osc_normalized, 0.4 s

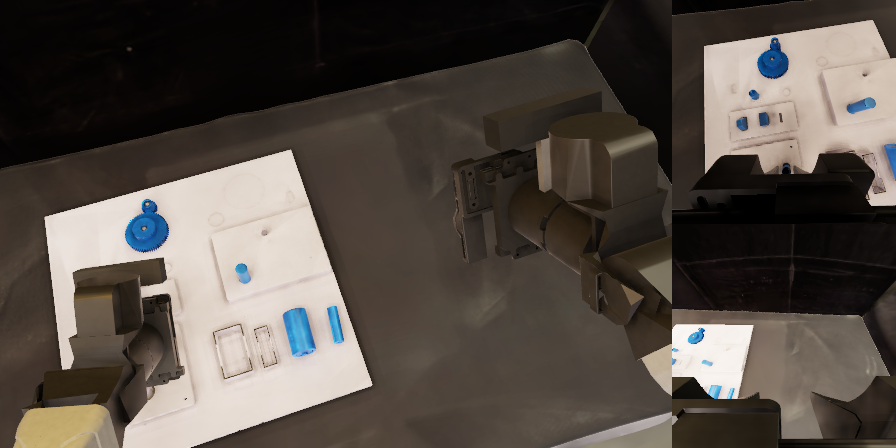R 339 -252 223, 75 0 -66, -1 -100 0, 74. L 366 155 32, 51 -8 -85, -18 -98 -1, 22. Camera 139 -5 766, 41 -14 -90, -33 -94 0

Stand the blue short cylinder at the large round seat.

[0.000, 0.000, 0.000, 0.000, 0.000, 0.000, -1.00, 0.116, -0.192, 0.326, 0.019, 0.087, -0.059, 0.16]
